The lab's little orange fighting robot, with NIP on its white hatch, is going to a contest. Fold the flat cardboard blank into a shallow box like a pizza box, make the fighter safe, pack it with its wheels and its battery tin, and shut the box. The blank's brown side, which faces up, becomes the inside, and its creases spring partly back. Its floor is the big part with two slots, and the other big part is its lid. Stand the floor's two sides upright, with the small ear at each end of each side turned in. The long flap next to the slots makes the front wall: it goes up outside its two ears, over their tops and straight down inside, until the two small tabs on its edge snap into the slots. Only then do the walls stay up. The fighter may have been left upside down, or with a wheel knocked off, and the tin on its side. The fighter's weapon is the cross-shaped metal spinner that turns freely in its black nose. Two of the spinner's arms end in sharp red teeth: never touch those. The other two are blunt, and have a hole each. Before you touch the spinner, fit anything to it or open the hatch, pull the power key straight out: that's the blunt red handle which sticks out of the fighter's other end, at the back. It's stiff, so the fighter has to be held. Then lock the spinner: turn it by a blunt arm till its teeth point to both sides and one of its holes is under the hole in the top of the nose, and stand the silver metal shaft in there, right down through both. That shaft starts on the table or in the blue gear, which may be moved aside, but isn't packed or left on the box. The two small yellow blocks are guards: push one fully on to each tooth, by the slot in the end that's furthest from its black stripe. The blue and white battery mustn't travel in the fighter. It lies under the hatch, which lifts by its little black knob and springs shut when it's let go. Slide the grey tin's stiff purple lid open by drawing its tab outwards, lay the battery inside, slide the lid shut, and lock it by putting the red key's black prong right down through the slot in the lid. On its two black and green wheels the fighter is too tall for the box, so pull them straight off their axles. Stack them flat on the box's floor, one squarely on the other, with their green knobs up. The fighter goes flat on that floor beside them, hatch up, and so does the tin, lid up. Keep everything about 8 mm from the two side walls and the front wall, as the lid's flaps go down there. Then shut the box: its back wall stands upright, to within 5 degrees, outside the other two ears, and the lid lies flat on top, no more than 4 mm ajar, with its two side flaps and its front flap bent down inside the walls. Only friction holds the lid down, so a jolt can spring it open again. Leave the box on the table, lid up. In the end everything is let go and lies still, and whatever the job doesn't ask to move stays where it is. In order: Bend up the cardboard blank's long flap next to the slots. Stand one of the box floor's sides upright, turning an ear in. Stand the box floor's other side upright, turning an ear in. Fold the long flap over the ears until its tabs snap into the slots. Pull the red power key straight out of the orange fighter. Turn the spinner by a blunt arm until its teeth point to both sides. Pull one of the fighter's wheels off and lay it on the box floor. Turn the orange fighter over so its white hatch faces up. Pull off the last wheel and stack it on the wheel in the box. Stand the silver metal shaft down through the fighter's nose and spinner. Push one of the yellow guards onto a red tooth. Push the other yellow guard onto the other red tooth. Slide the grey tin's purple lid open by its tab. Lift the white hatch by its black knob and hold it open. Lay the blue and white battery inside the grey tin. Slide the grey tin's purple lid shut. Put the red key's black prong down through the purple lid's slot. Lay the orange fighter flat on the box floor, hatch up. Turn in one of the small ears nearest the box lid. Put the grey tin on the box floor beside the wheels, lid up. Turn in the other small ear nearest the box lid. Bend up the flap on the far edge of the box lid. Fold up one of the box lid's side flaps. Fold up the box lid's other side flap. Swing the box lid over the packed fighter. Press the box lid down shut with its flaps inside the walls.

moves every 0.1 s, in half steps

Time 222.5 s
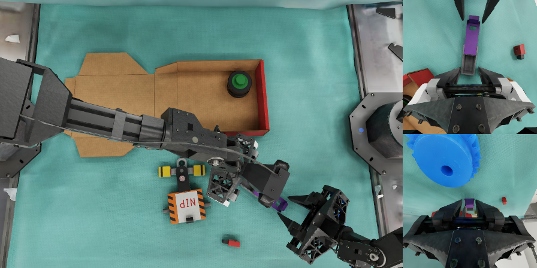C577 R556657246456585528442497418037 L525664260536591478451498413052

R505464496 L497452505
R514430490 L487412506
R511430488491528505500 L476404496502474493500
R503446482482556509500 L465424487506446492500
R496468485478576510500 L460454468509430489500
